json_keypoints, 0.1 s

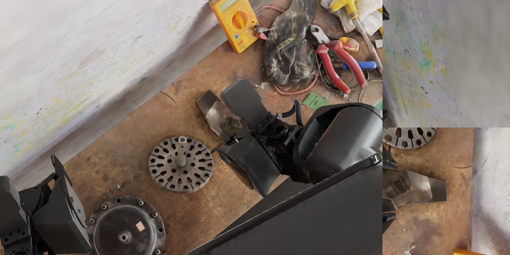R 266 -133 56, 46 10 -88, 22 -98 1, 56. L 373 241 179, 83 -8 -55, -13 -99 -5, 105. Camera 159 33 992, 16 -9 -98, -49 -87 0
{"right": {"points": [209.8, -144.5, 161.9, 257.4, -95.7, 56.1, 273.7, -169.8, 56.5]}, "left": {"points": [273.2, 250.8, 245.1, 364.8, 179.2, 176.0, 381.3, 302.5, 182.4]}}

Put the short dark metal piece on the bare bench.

{"right": {"points": [156.4, -142.8, 164.4, 198.8, -95.5, 58.3, 219.5, -151.2, 58.5]}}
